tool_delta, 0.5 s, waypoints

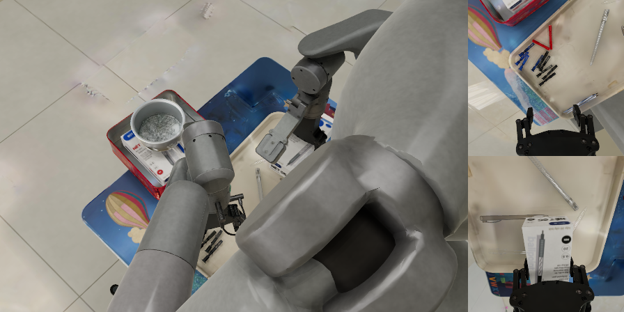R 147 932 570, 1 100 0, -80 1 60, 62. L -33 865 350, 0 100 0, 97 0 26, 70. Camera 1003, 0 86 50, 100 0 0

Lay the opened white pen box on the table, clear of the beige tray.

R469576499499499504493 L500500500500500500500
